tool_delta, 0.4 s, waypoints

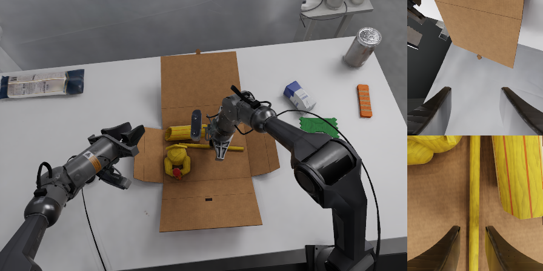R 7 833 374, -26 97 2, 8 0 100, 22. L -199 688 346, 54 36 76, -83 41 39, 41. Camera 875, -3 90 43, 100 3 0

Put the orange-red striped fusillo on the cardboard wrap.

R455517443494500521499 L500500500500500500499
